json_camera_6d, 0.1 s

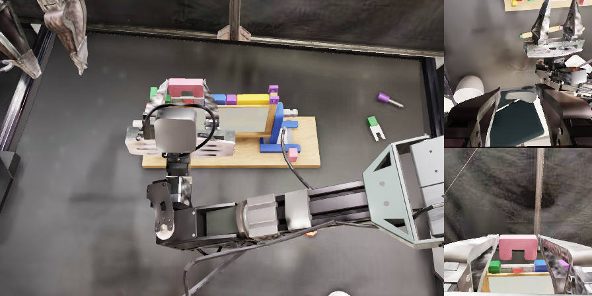R -56 -92 588, 1 -91 42, 100 1 0, 52. L -179 -90 419, 18 69 70, 98 -6 -19, 45. Camera 699, -1 -43 -90
{"right": {"position": [-0.056, -0.092, 0.588], "rotation": [0.003, -0.417, -0.909, 1.000, 0.013, -0.003], "gripper": 0.052}, "left": {"position": [-0.179, -0.090, 0.419], "rotation": [0.088, -0.725, 0.683, 0.979, -0.063, -0.193], "gripper": 0.045}}

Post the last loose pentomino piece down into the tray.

{"right": {"position": [-0.056, -0.090, 0.594], "rotation": [-0.002, -0.423, -0.906, 1.000, 0.005, -0.005], "gripper": 0.011}, "left": {"position": [-0.179, -0.090, 0.418], "rotation": [0.088, -0.725, 0.684, 0.979, -0.063, -0.193], "gripper": 0.046}}
